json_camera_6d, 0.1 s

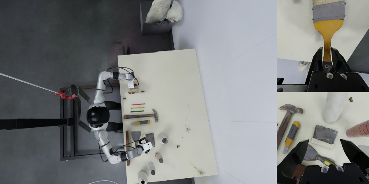R 71 425 1184, 50 -7 86, 41 90 -16, 82. L -55 -120 1317, 13 0 99, -99 1 13, 21. Camera 1360, 1 -19 -98
{"right": {"position": [0.071, 0.425, 1.184], "rotation": [0.761, -0.436, -0.481, 0.411, 0.897, -0.163], "gripper": 0.082}, "left": {"position": [-0.055, -0.120, 1.317], "rotation": [0.008, 1.000, -0.001, -0.992, 0.008, 0.126], "gripper": 0.021}}

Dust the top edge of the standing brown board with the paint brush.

{"right": {"position": [0.070, 0.425, 1.184], "rotation": [0.761, -0.436, -0.480, 0.411, 0.897, -0.164], "gripper": 0.082}, "left": {"position": [-0.055, -0.125, 1.302], "rotation": [0.003, 1.000, -0.003, -0.990, 0.003, 0.141], "gripper": 0.000}}
